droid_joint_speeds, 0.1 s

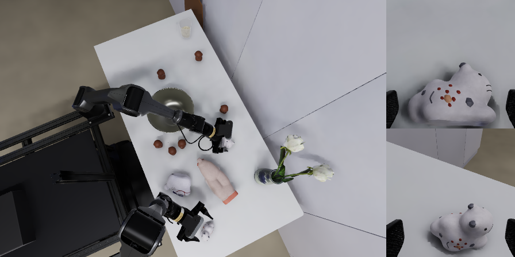R joints 37 110 -19 98 -62 -3, 235 -364 64, 45 -74 -50, -86 -52 0, 93. L joints -38 144 -107 4 14 -9, 491 -73 26, 54 -38 -75, -55 -84 3, 98. Camera 279 -163 953, 10 21 -97, 91 -41 0

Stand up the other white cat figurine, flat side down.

[0.00, 0.00, 0.00, 0.00, 0.00, 0.00, 0.06, 0.00, 0.08, -0.09, 0.07, 0.00, -0.06, 0.01]
